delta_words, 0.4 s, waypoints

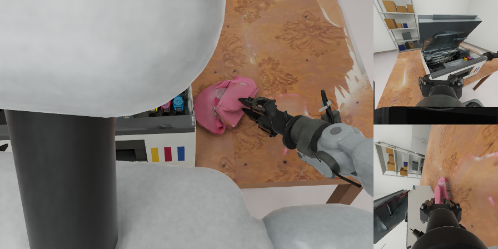R 139 946 638, -55 48 69, 36 88 -32, 33. L -395 795 455, 31 56 77, 93 -2 -36, 89. Camera 1028, 0 85 52, 100 0 0

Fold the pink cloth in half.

R down 2 near 1 tipaway 0 open 2
